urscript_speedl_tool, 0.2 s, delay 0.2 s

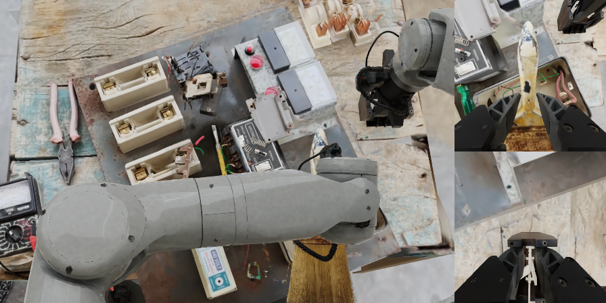R 300 936 375, -10 99 0, -1 -1 100, 15. L 164 874 178, 6 98 21, 100 -5 -6, 28. Camera 946, 0 96 29, 100 0 0

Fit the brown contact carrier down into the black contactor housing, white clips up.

speedl(in_tool([-0.002, 0.001, -0.002, 0.02, 0.00, 0.00]), a=5) # right
rq_move(159) # right
speedl(in_tool([0.002, 0.000, 0.003, -0.02, -0.03, 0.03]), a=5) # left
rq_move(111) # left
